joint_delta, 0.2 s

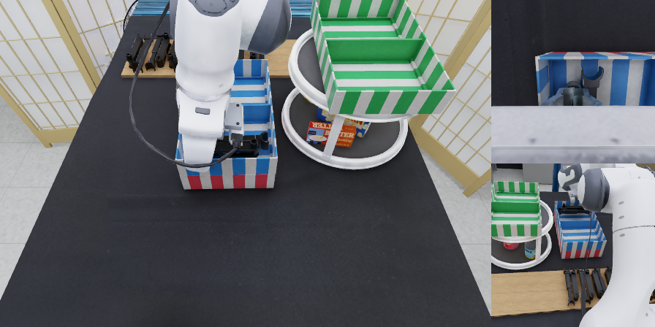R joints -1 54 0 -69 -12 123 -44, 760 -38 120, 1 -17 -99, -100 -7 0, 3. Camera 1133 71 566, -59 -3 -81, -5 100 0

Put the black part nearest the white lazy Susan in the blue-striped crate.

R500518499504496515505497
